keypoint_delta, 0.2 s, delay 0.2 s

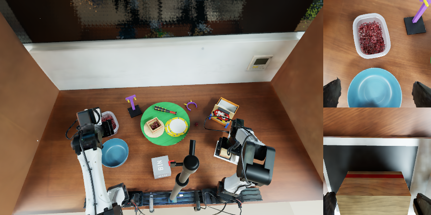R 355 981 351, 0 100 0, 93 0 -38, 74. L -293 719 370, -17 78 60, 96 -2 30, 75. Camera 1012, -1 83 55, 100 2 0

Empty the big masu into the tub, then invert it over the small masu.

R500498500496499502504500498 L500500500504500501496500499
